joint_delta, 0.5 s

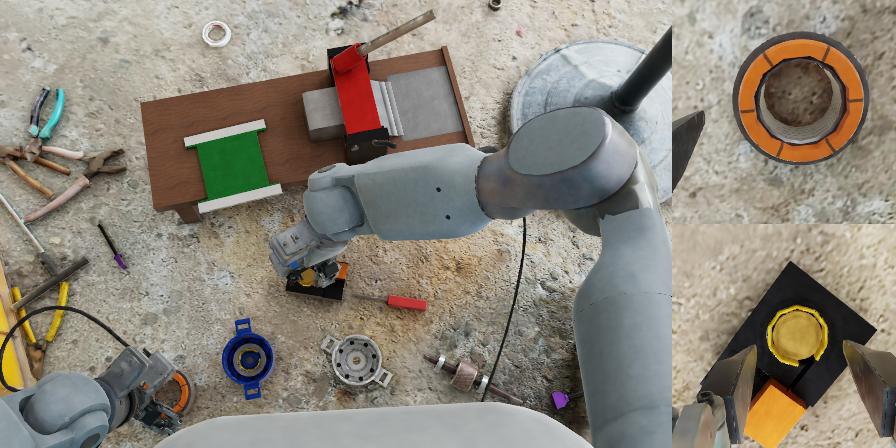R joints 6 83 -99 68 32 -19 -32, 371 40 57, -8 17 -98, 88 47 1, 50. L joints 53 -18 46 -108 -51 30 -12, 177 291 69, 13 -13 -98, -70 -71 0, 101. Camera 104 7 1197, 29 -2 -96, -5 -100 0

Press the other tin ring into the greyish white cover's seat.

R462497536466456510478499 L500500500500500500500501
